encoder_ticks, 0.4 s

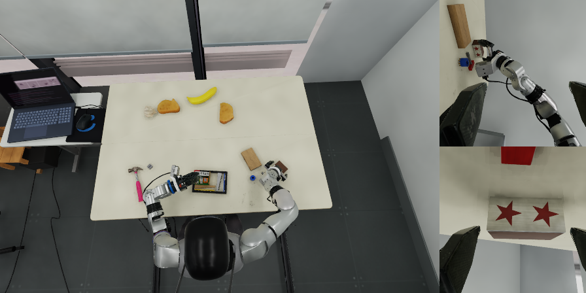R joints -57 -63 90 22 -43 16 46, 324 -352 33, 39 -52 -76, 80 60 -1, 81. L joints -28 19 17 24 -112 87 8, 284 47 169, 34 -94 1, 0 1 100, 73. Camera 68 -35 1104, 35 -2 -94, -7 -100 0
1397,1326,3070,2298,1562,2234,2569,81,1726,2265,2241,2320,775,3040,2136,73

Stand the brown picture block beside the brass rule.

1404,1353,3070,2361,1574,2205,2539,76,1726,2265,2241,2320,775,3040,2136,73
